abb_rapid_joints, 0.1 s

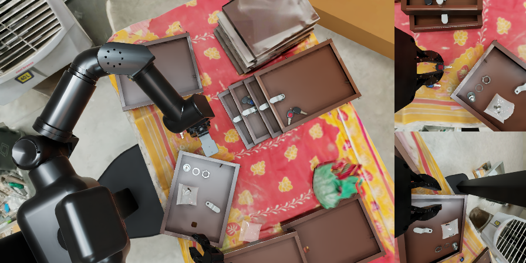R joints -35 -93 72 -118 4 -35 50, 167 -266 52, -27 48 -83, 68 71 19, 44. L joints 80 149 61 -108 55 54 -28, 402 98 35, -2 -10 -99, -100 9 1, 24. Camera 340 6 1229, 5 8 -100, 86 -51 0
T_ROB_R: MoveAbsJ [-34.7,-93.2,71.8,-117.5,3.6,-34.7,50.2], vmax, fine, tool0;
T_ROB_R: g_MoveTo 44.4;
T_ROB_L: MoveAbsJ [79.7,149.4,60.8,-108.3,54.9,53.7,-27.6], vmax, fine, tool0;
T_ROB_L: g_MoveTo 24.1;

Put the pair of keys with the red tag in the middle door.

T_ROB_R: g_MoveTo 45.1;
T_ROB_L: MoveAbsJ [80.5,153.1,65.4,-107.2,59.0,54.9,-26.1], vmax, fine, tool0;
T_ROB_L: g_MoveTo 0.0;
